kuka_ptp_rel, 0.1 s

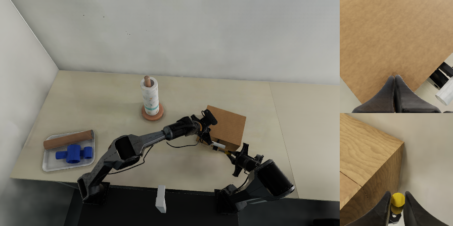R joints -55 93 -19 68 53 -20, 214 -334 62, 58 44 -69, -82 24 -53, 14. L joints -59 129 -109 -1 38 1, 305 -206 135, 31 -51 -80, -86 -52 0, 0. Camera -97 -41 1021, 48 2 -88, 6 -100 1

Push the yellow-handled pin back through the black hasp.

R: PTP_REL {A1 0.48, A2 -0.61, A3 0.34, A4 0.22, A5 -0.18, A6 0.46}
R: GRIP(0.0)
